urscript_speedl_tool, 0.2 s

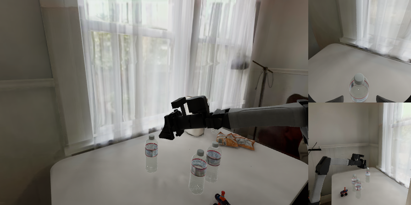R 52 324 610, -80 33 50, 53 0 85, 62. Camera 551, 0 28 96, 100 -1 0

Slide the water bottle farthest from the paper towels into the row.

speedl(in_tool([-0.006, -0.004, 0.139, 0.00, 0.00, 0.00]), a=5)
rq_move(40)
